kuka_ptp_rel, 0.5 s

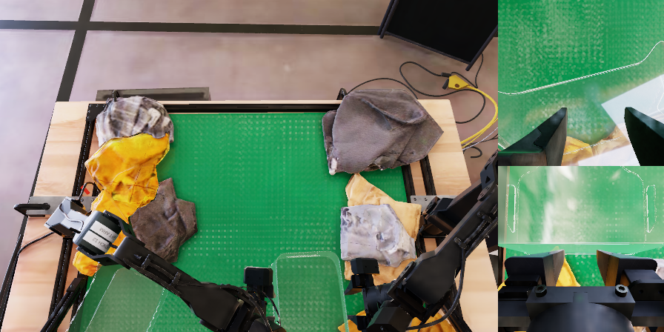R joints 49 88 52 -37 18 -136, -202 -210 83, -1 42 -91, 100 4 1, 41. L joints -30 134 111 -47 -23 161, -206 -38 78, 19 -49 -85, 97 -5 24, 40. Camera -292 16 1032, 42 0 -91, 0 -100 0

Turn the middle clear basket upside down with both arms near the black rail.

R: PTP_REL {A1 -0.26, A2 -0.25, A3 0.12, A4 -0.34, A5 -0.08, A6 -0.19}
R: GRIP(40.1)
L: PTP_REL {A1 -0.09, A2 -0.32, A3 -0.40, A4 0.10, A5 -0.04, A6 -0.07}
L: GRIP(39.8)
